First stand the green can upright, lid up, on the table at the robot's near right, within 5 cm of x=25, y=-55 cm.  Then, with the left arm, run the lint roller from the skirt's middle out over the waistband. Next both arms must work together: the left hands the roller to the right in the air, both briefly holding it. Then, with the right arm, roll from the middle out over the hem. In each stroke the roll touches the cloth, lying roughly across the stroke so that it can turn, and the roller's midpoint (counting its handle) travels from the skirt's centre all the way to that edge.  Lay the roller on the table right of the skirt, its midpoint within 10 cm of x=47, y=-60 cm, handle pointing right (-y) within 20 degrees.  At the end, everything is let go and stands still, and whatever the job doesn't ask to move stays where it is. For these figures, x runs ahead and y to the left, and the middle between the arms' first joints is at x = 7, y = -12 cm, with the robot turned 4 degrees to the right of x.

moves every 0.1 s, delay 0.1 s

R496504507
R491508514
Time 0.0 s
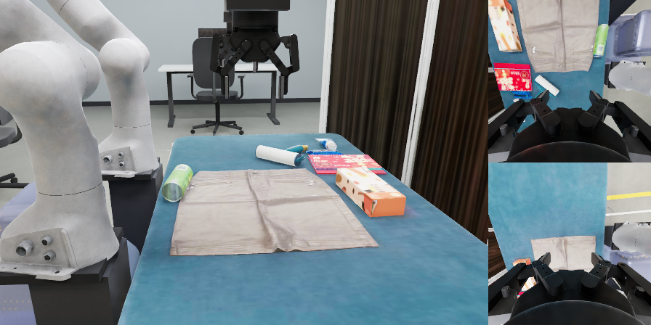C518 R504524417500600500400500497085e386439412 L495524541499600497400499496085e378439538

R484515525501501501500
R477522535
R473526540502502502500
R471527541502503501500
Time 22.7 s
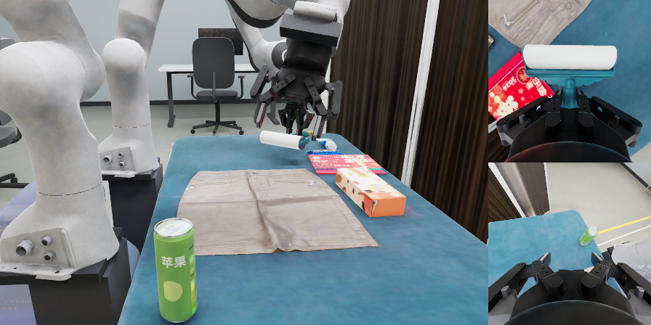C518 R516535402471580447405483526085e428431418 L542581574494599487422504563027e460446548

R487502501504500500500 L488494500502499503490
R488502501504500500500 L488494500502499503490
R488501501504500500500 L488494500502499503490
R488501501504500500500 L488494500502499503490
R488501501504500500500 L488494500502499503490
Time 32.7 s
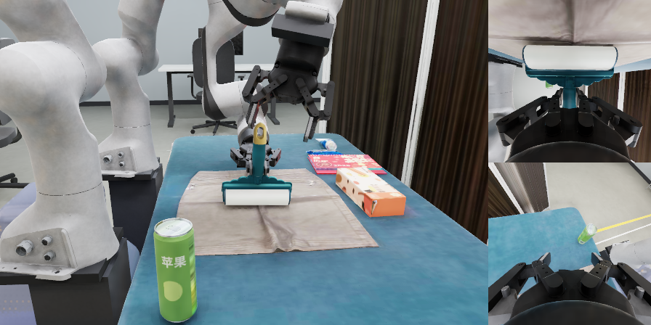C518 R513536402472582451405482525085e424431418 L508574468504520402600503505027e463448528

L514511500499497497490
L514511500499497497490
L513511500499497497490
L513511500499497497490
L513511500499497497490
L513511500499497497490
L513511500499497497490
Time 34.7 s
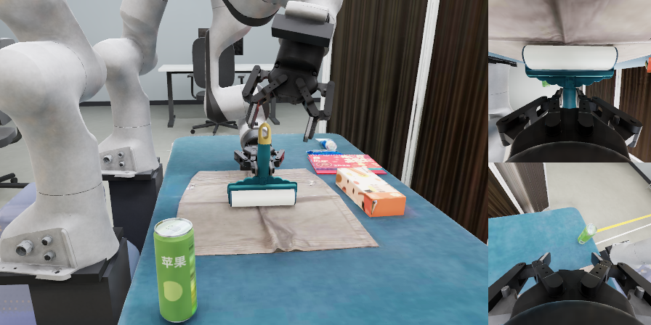C518 R513536402472582451405482525085e424431418 L511575469507516402600500508027e466450529

L494514553504500499490
L492514557504501500490
L491514543504501500490
L490514542504501501490
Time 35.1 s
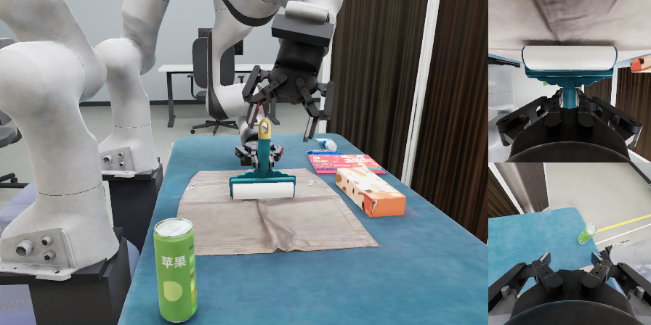C518 R513536402472582451405482525085e424431418 L512575482509516402600500509027e467451534

L489514543504502501490
L489514533504502501490
L489514539504502501490
L489514542504502501490
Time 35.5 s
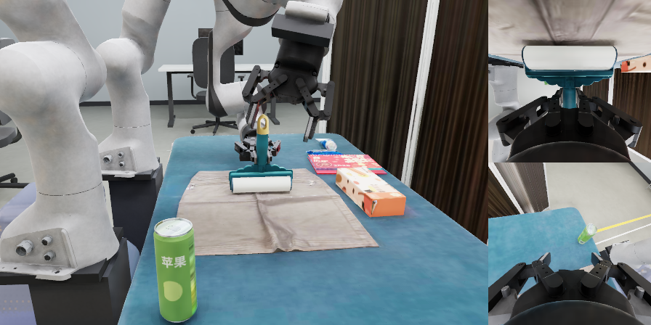C518 R513536402472582451405482525085e424431418 L511575492510516402600500510027e468451539

L489514534504503501490
L489514539504503501490
L489514542504503500490
L490514534504503500490
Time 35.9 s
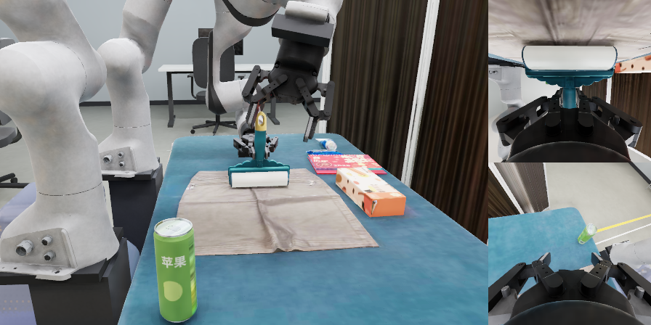C518 R513536402472582451405482525085e424431418 L510575502510516402600500510027e468452543

R500500507 L490514539504503501490
R500499513501499499500 L490514542504503501490
R500499513 L490514534504503501490
R499497526502497498500 L490514537504503501490
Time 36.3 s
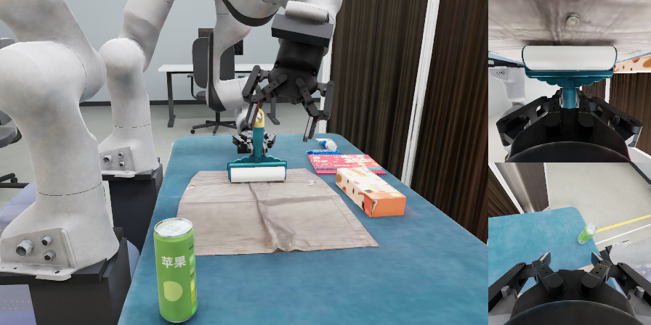C518 R513536403472582451405482524085e424431418 L509575513510516402600499510027e469453547

R499495537504496497500 L490514539504503501490
R499494535504496496500 L491513534504503501490
R499493540504496495493 L491513537504503501490
R499493542505496495493 L491514538503503501490
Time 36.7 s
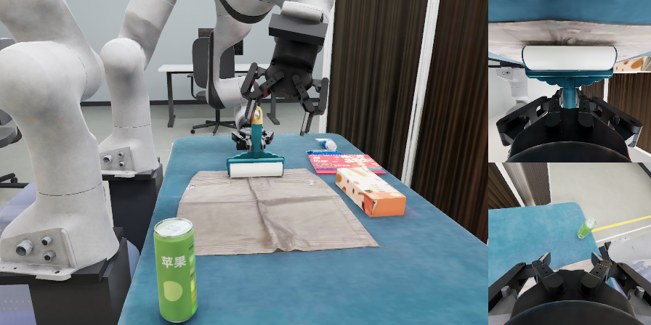C518 R513535411475584452404482520084e422431419 L508575522510516402599499510027e470454551

R499494540504496495500 L491514535503503501490
R500495543505496495500 L491514538503503501490
R501494546505496494500 L491514540504503501490
R501495543505496494500 L491513537504503501490
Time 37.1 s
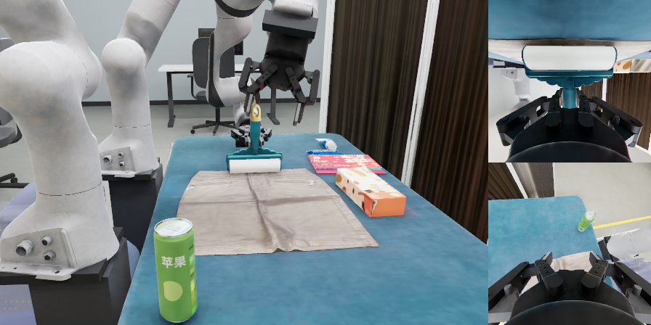C518 R512534423479587455402484514078e419431420 L508575531510515402599499510027e470456555

R502494545505496494500 L491509536504503501490
R502493547506496494500 L491504535504504501490
R502494543506496495500 L492501530504504501490
R503493545506496495494 L493490521503504501490
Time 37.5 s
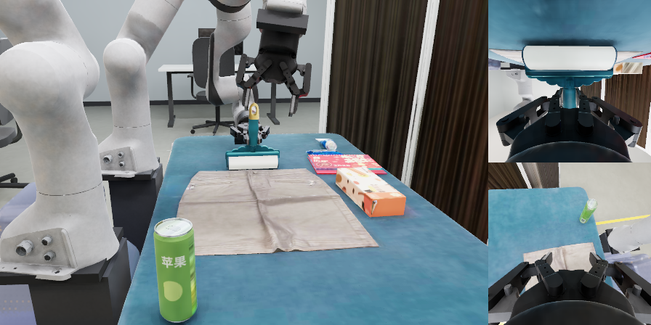C518 R511533434484589458401487509078e417431420 L507575540510517402599499511027e471457559

R503493547506496494494 L494481514503503501490
R503494544505496495495 L495476508503503501490
R502494547505496495500 L496472492505502501490
R502494549506496495500 L498470478508502502490
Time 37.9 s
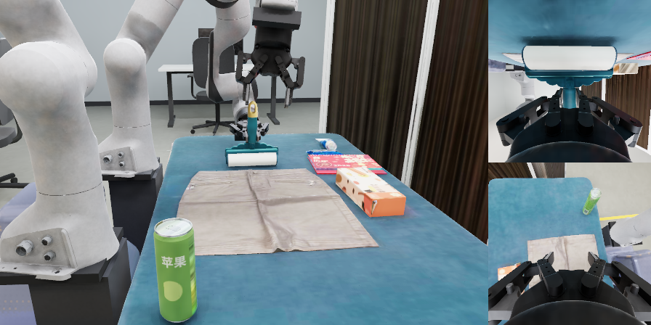C518 R511531448491592462400491503072e416431421 L506574546509519402600498509027e470456559

R503495545506497495500 L497472471509502503490
R503495546506496495500 L496475460512501503490
R503495547506496496500 L495478454513500503490
R503496546506497496500 L495480454513499503490
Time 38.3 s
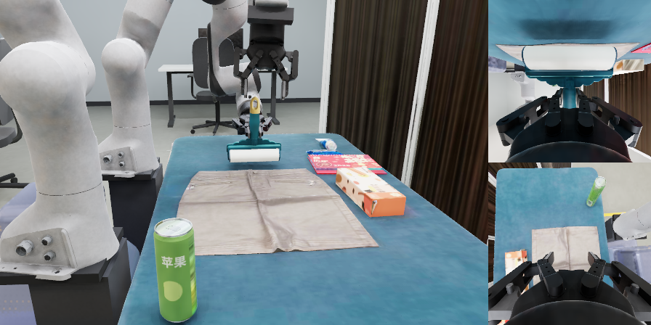C518 R510529460497594466400495497072e415432421 L508570539506527404600498506027e464450554

R503498547505497497500 L496480451513497502490
R503500548505498497500 L497480449513497502490
R504502546504499498500 L497480452513497502490
R504504546503500499500 L497480450513497502490
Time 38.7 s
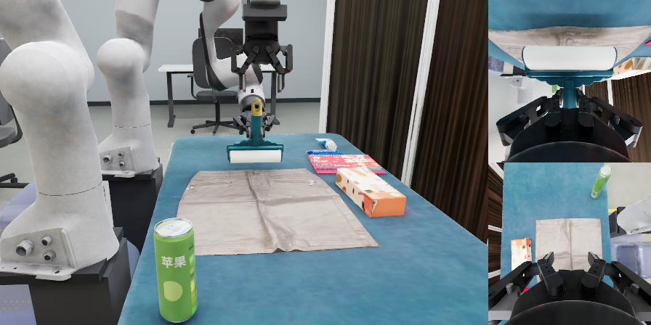C518 R510527470501595470400499493072e415432422 L508568528505537407600499504027e455442548

R504506546 L497480450513496501490
R504506543 L497481453512496501490
R504506539 L495482458511496501490
R505506533 L494483465509496501490
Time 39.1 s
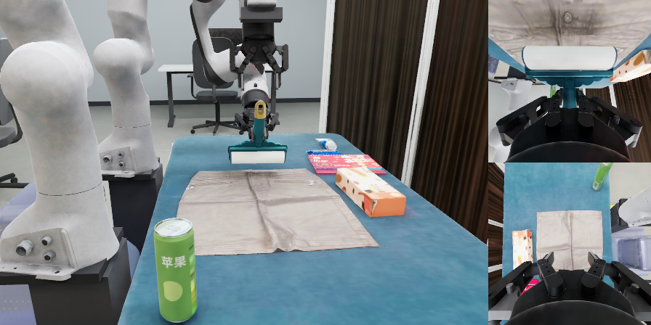C518 R509528481503596472400501492072e420432424 L510566515504549413600499504027e443436543

R505505528 L495485471508496501490
R506504524 L495487477507496501490
R506503520 L495489481506497500490
R506502516 L495490485505497500490
